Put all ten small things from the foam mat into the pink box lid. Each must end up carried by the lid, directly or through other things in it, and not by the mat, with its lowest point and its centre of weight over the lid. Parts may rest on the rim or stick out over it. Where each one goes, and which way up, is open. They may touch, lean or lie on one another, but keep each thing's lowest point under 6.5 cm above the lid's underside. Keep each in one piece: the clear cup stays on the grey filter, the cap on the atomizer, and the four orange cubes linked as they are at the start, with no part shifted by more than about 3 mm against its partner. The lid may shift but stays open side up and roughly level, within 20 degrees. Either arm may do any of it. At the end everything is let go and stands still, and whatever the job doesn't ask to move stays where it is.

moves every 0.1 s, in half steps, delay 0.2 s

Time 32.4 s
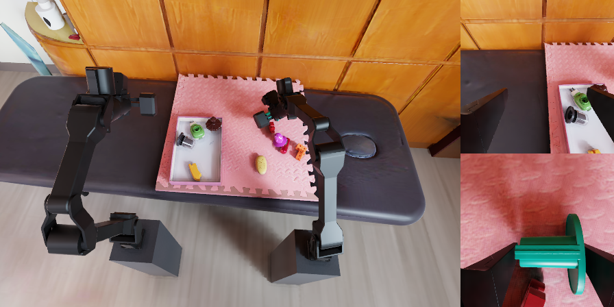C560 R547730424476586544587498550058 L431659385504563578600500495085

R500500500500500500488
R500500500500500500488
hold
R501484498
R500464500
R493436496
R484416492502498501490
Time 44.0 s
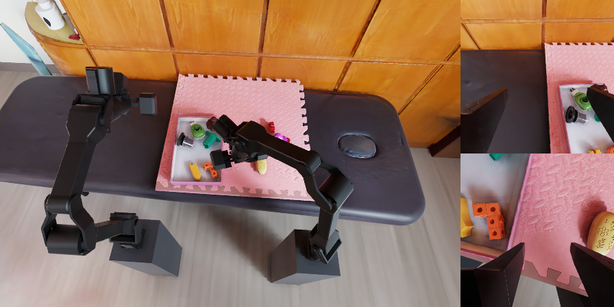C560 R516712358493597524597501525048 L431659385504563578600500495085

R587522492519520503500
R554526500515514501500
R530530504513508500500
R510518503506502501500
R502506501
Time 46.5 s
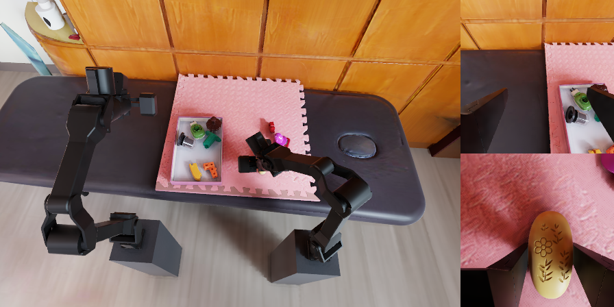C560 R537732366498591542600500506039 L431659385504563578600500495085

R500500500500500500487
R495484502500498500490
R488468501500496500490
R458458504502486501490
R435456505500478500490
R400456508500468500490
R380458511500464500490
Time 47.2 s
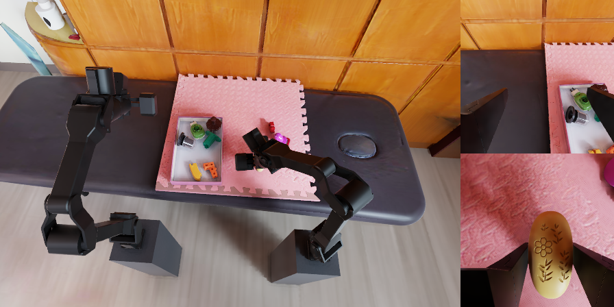C560 R531726367495591542599500512039 L431659385504563578600500495085

R362464511500462500490
R359468514500462500490
R362476511500466500490
R363480510502468501490
R374490511502472501490
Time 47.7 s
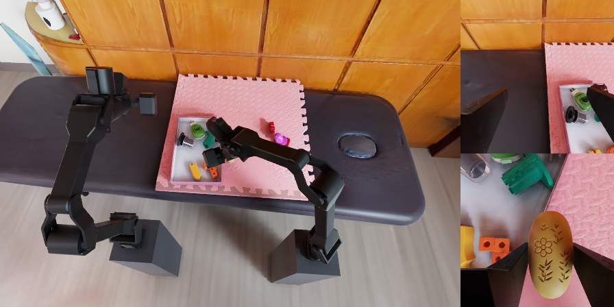C560 R500718370483591538591500541039 L431659385504563578600500495085

R383498511500474500490
R399510510500478500490
R411520509500482500490
R435534505500488500490
R451546504500490500490
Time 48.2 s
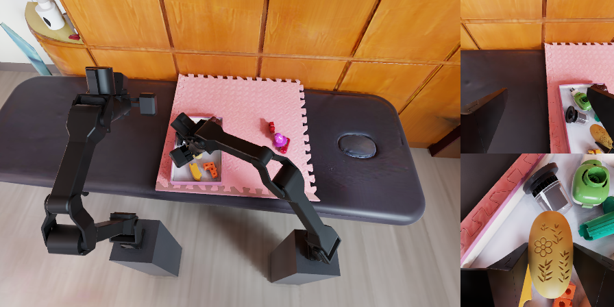C560 R470718373475591534580500561039 L431659385504563578600500495085

R472548502
R487546503
R497536501
R497528501
R500514500
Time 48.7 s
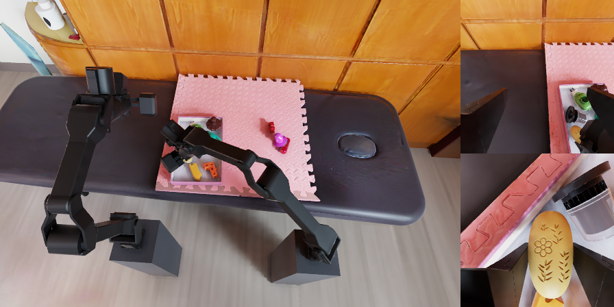C560 R462728373473591532576499565039 L431659385504563578600500495085

R500504500
hold
hold
hold
hold
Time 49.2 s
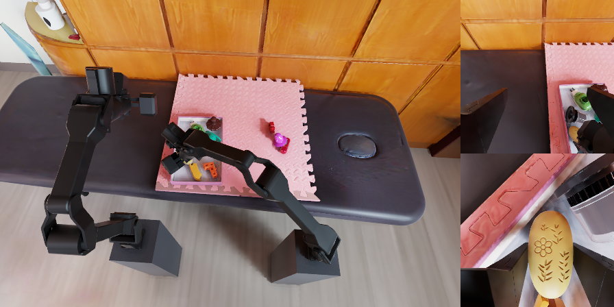C560 R462731373473591532576499565039 L431659385504563578600500495085

R500502500500500500514
R500502500500500500514
R500484500500500500511
R503468499
R521442504499500497500
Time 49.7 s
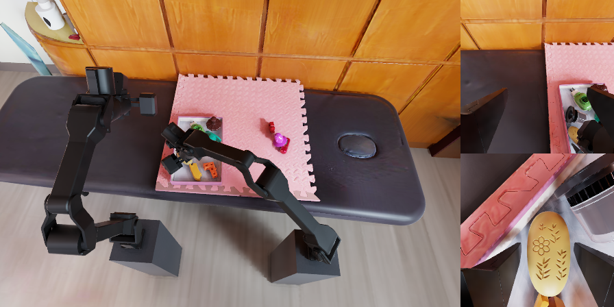C560 R462731373473591532576499565053 L431659385504563578600500495085

R538426508
R578432514499500493500
R608446521496498489500
R629466524494500486500
R632474526493500487500
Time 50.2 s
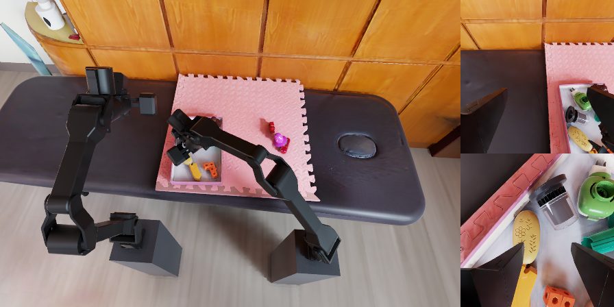C560 R472716375476592532576497565049 L431659385504563578600500495085

R634484527493502487500
R635486525492502489500
R635490525492502489500
R634494527491502491500
R632496526488502492500
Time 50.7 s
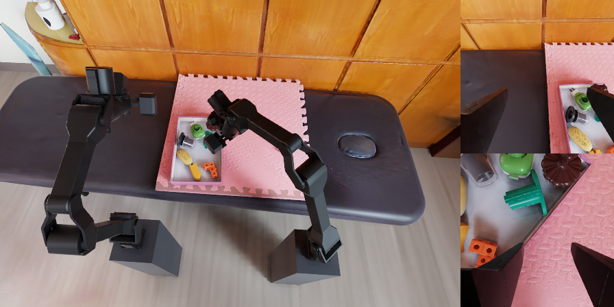C560 R506710383487596526576493565049 L431659385504563578600500495085

R633498524488502492500
R627498523488502492500
R621502523487500494500
R601502522488498496500
R585506518487496498500
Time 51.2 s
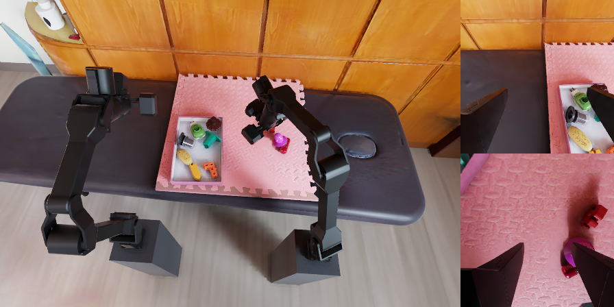C560 R540709389494598516577494564049 L431659385504563578600500495085

R557508511489492499500
R537508507491488500500
R514506503496492500500
R504502502
hold
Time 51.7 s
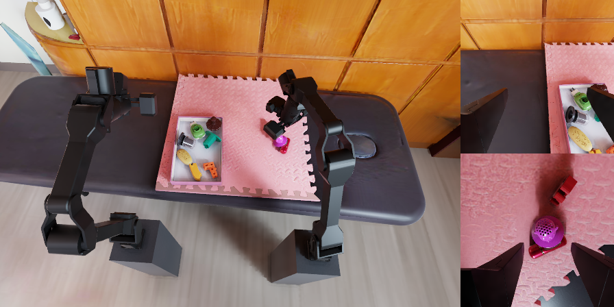C560 R556711392495600507573499568049 L431659385504563578600500495085

hold
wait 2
R496518504
R494536508
R492552507
R495554506
